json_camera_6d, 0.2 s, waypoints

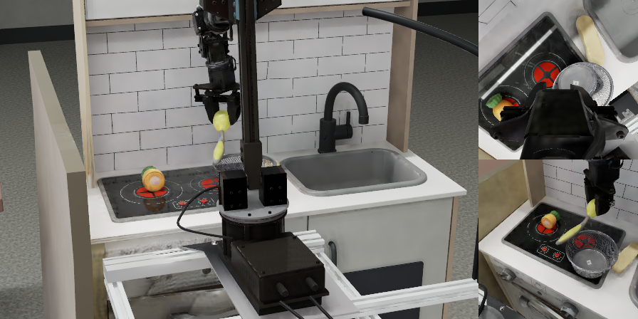R -26 -75 1475, 13 90 42, 92 5 -39, 29. Camera 577, 0 -93 -36
{"arm": {"position": [-0.026, -0.075, 1.475], "rotation": [0.371, -0.435, 0.820, 0.920, 0.050, -0.389], "gripper": 0.029}}

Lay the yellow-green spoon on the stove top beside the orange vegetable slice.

{"arm": {"position": [-0.039, -0.068, 1.459], "rotation": [0.452, -0.391, 0.802, 0.882, 0.062, -0.467], "gripper": 0.000}}
